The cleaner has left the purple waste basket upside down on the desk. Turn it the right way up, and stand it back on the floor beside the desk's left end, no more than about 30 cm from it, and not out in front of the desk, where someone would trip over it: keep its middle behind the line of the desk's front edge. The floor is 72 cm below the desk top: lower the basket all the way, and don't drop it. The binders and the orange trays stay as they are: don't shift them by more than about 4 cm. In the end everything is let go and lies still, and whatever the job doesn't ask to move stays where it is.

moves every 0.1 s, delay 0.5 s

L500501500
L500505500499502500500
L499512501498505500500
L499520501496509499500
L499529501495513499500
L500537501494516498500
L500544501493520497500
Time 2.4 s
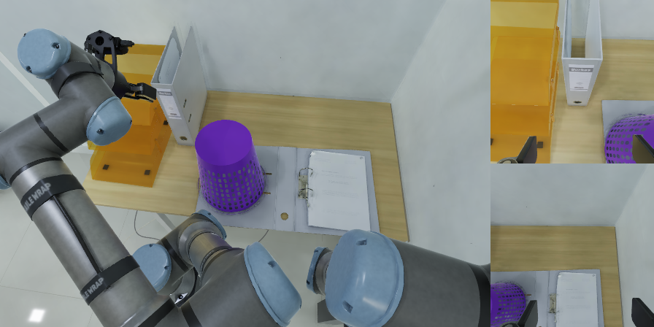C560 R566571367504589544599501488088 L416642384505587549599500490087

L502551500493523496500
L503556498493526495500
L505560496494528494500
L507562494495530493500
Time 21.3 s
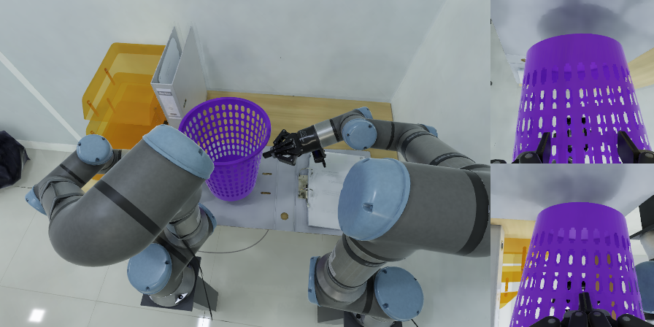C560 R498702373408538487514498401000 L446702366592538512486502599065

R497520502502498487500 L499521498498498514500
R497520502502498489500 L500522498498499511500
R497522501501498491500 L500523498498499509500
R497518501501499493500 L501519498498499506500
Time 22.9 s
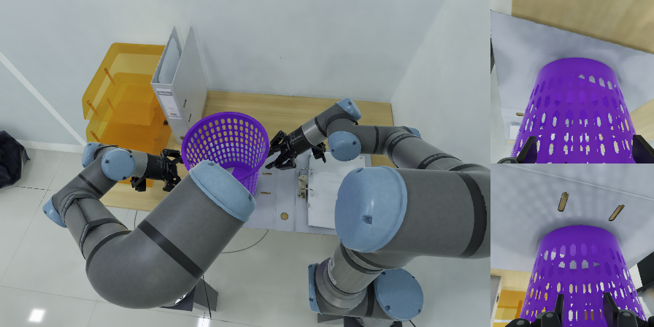C560 R500715374425565487517500402043 L442713364573566514479502598087

R502494501 L488480498495492504500
R502494501 L488479498495491504500
R502494501 L487478498494491504500
R502494501 L488480498495491504500
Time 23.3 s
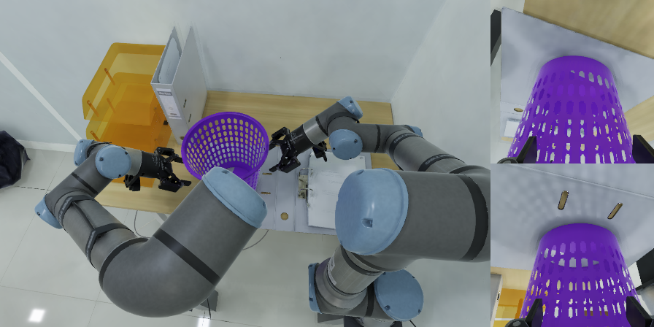C560 R500714374425565487517500402082 L439708363571568516474505596087

R502495501 L488479498494490504500
R502496501 L488479498494490504500
R501498501 L489478498493489505500
R501499501 L489477498492488505500
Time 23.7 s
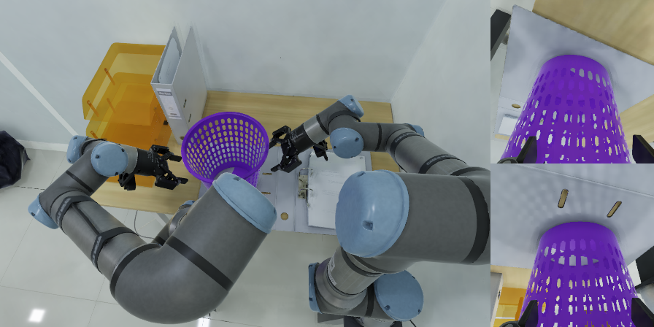C560 R501712375425565486517499402087 L437704363568571518467508594087

L490481498493490504500
L491480499493488505490
L491480499492487505490
L491478499492486506490
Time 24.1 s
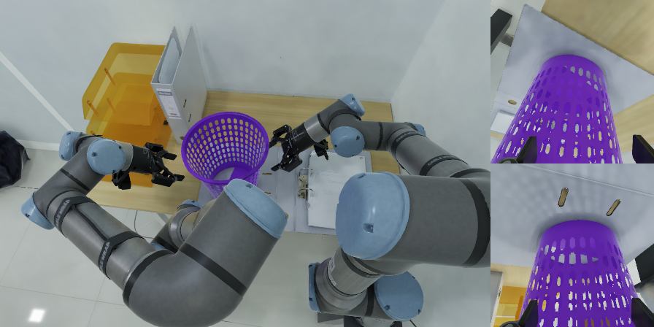C560 R501711375425565486517499402087 L434699363564574520460511591087

L492481499492487506490
L493480500491486506491
L494479500490484507492
L495480501490484507492
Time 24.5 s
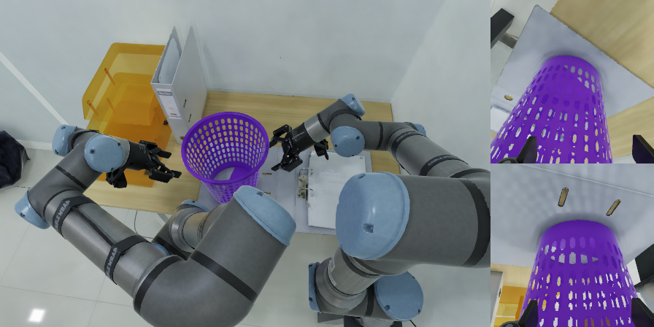C560 R501711375425565486517500402087 L432694362559578521451515586087

L496478502489482508485
L498478503488480509492
L498481503490483508493
L500481504489481508492
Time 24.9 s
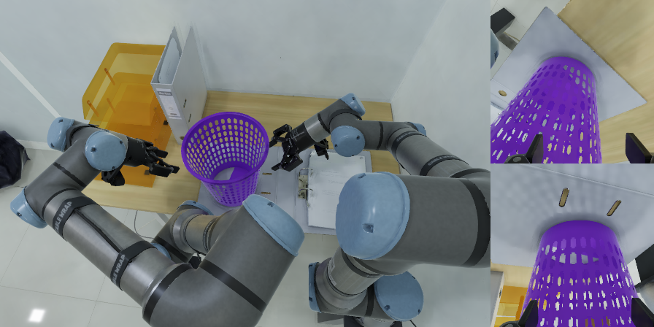C560 R501711375425565487517500402087 L430689362553582522441518579077

L502480505488479509500
L502484504490483507500
L504484505489481508500
L506484506488481508500
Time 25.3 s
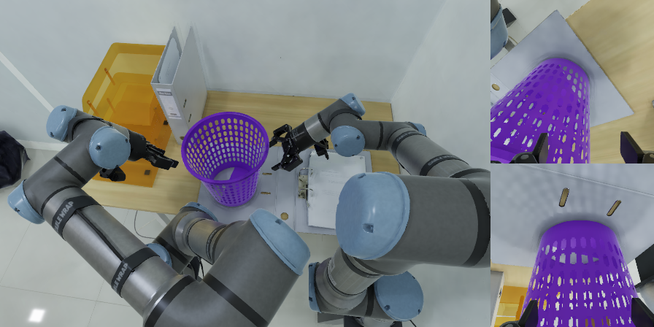C560 R501711375425565487517500402087 L430685362545587521429521567066

L506487505490483507500
L507487506490483507500
L507489506490484507500
L508489507490484507500
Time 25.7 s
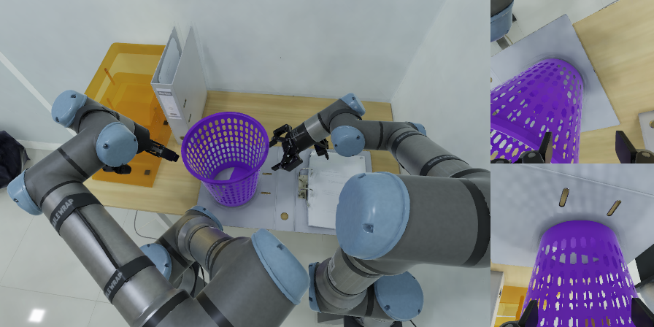C560 R501711375425565487517500402087 L430681363537591519419521555061

L507491506492487506500
L507492506493488506500
L507493506494489505500
L506494506494489505500
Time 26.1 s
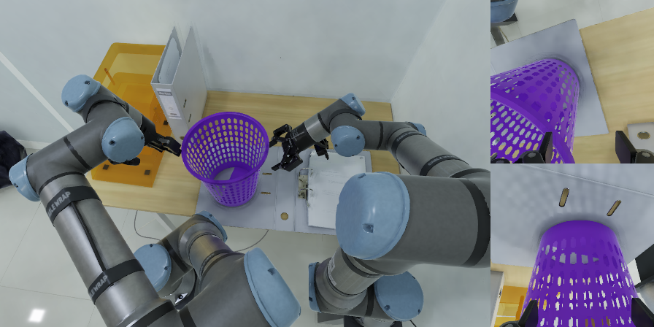C560 R501711375425565487517500402087 L432677364529594516411521540061

L506495505494490504500
L506495505494491504500
L505495505495492504500
L504496504496494503500
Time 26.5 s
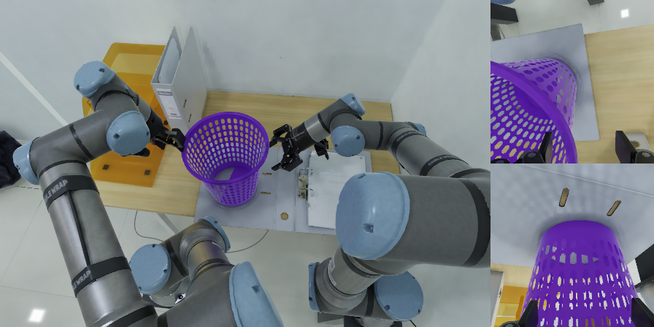C560 R501711375425565487517500402087 L434675366522597511406518527061

L503497504497494503500
L503497503497495502500
L503497503497495502500
L503497503497495502500
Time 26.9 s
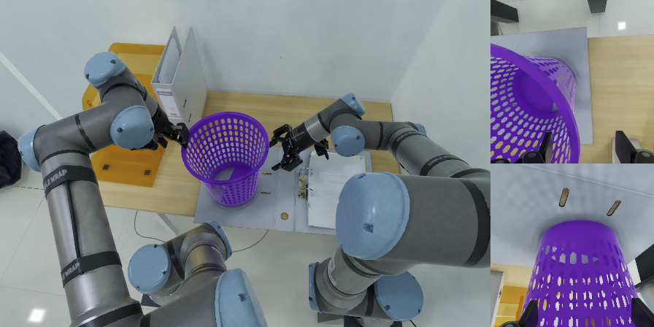C560 R501711375425565487517500402087 L436674367517598508403516517061

L503498503497496502500
L502498503497496502500
L502498503498496502500
L502498502498497502500
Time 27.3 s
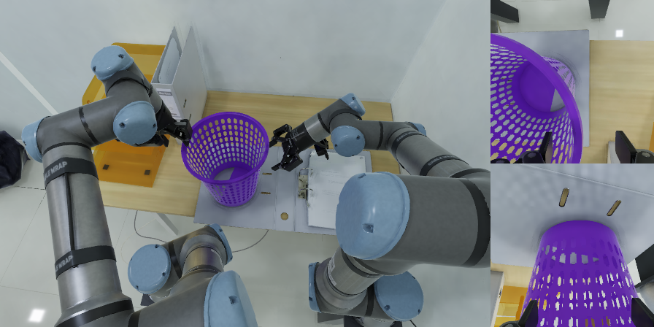C560 R501711375425565487517500402087 L437673368515599505402514512061

L502498502498497502500
L502498502498497502500
L502498502498497502500
L502498503498497502500
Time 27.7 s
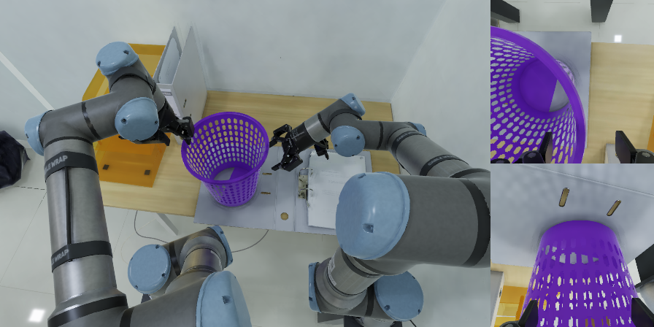C560 R501711375425565487517500402087 L438673368513599504401513508061

L502498503498496502500
L502498503498496501500
L501498502498497501500
L501499502498498501500
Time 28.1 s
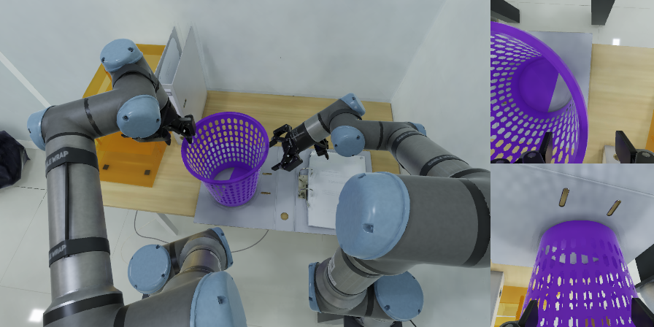C560 R501711375425565487517500402087 L439672369512599502401512505061

L500499501
hold
hold
hold
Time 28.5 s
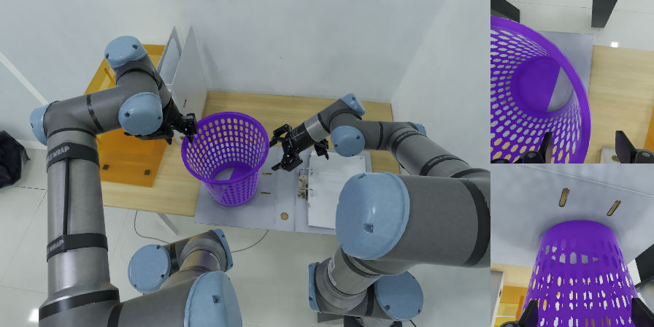C560 R501711375425565487517500402087 L440672369511599501401511502061

hold
hold
hold
hold
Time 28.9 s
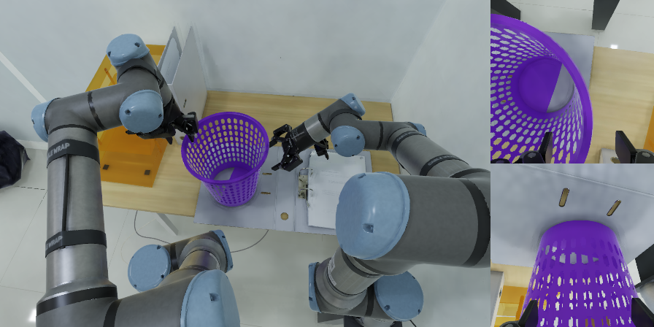C560 R501711375425565487517500402087 L441672369510599500401510500061

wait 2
L500506500500500500495
L500512500500500500495
L501518499500500500495
L501522499
L501522498
L502522499500500500478
L502522499500500500478
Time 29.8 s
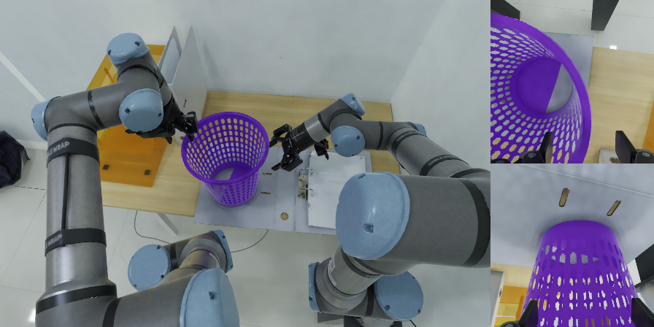C560 R501711375425565487517500402087 L440672369510600500400510500061

L503521499500500500478
L503520499
L502519499500500500491
L502517499
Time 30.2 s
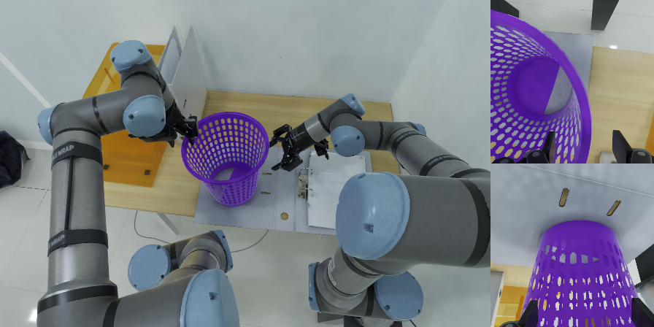C560 R501711375425565487517500402087 L440677369510600500400510500056

L502514500
L502513500500500500487
L502512500500500500487
L502511499500500500487
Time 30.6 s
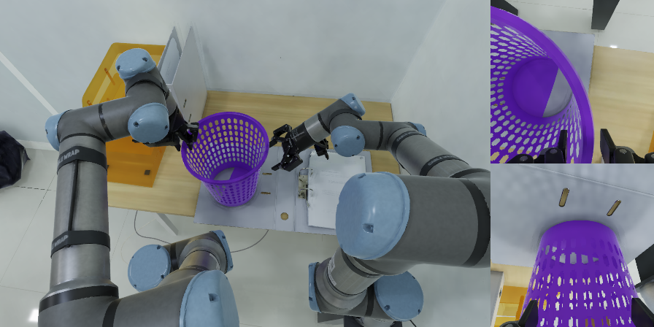C560 R501711375425565487517500402087 L441681369510600500400510500034

L501509499
L501507499500500500476
L501504500500500500478
L501503500500500500478
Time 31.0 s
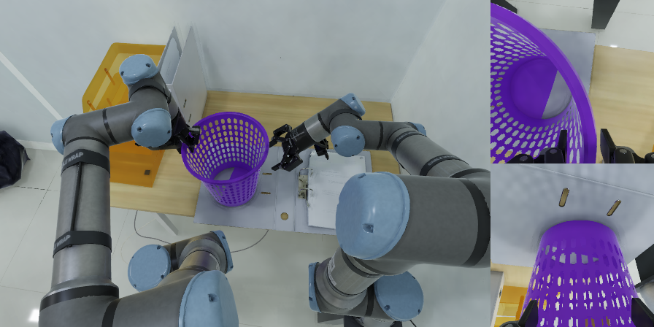C560 R501711375425565487517500402087 L441685369510600500400510500034

L501502500500500500478
L501501499500500500491
L501501499500500500491
L501501499500500500491
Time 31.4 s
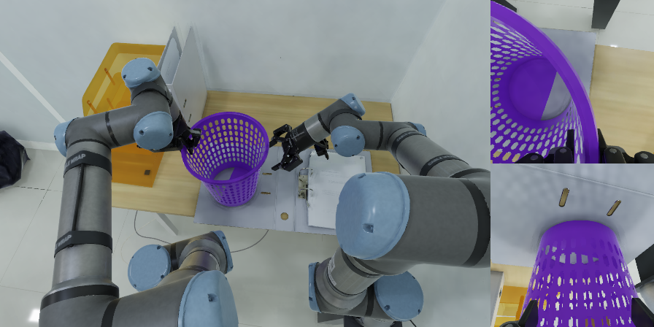C560 R501711375425565487517500402087 L441687369510600500400510500021

hold
hold
hold
hold
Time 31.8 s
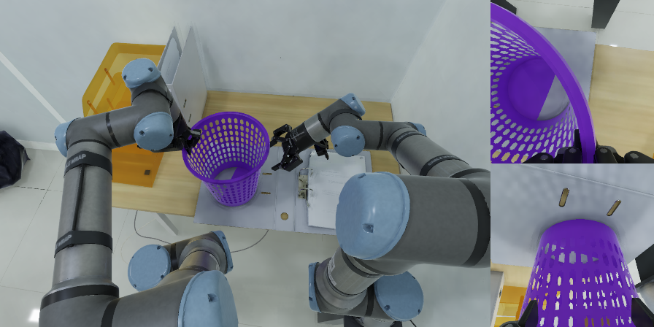C560 R501711375425565487517500402087 L441687369509600500400509500009

L500495500
L500489500
L500483500
L500482500
L500486500
L500490500
L500494501
L500497501
L500498501
hold
